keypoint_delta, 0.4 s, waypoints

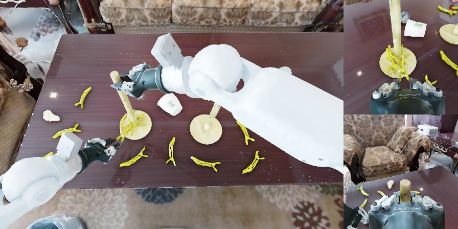R -156 410 305, -81 50 30, 34 0 94, 22. L -192 627 203, 34 76 54, 84 0 -54, 23. Camera 707, 1 89 45, 100 -1 0

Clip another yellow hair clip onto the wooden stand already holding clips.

R500500500505500512495500488 L508500516492501506510501495
